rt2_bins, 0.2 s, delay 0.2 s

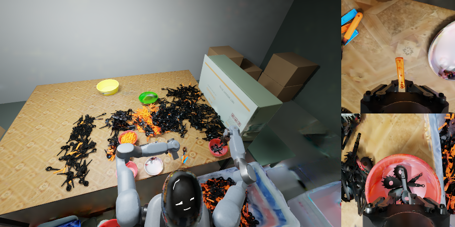R 673 -427 125, 19 3 -98, -97 -17 -19, 24. L 567 76 104, 36 16 -92, -49 87 -4, 13. Camera -109 45 1310, 70 2 -71, 7 -100 3

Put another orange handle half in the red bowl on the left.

0 128 128 128 128 128 128 195 116 149 131 129 130 140 255
